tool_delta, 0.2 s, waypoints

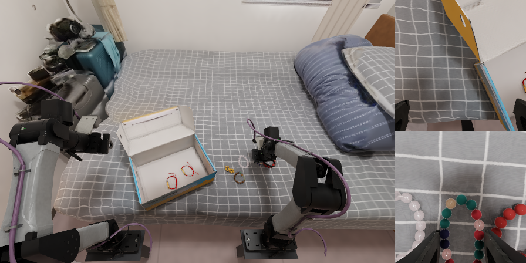R 329 761 446, 0 94 35, 99 -4 11, 38. L -360 513 347, 1 88 47, 100 0 0, 90. Camera 821, 1 78 63, 100 -1 0

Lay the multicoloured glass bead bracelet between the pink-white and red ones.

R491498521500496502488 L500500500
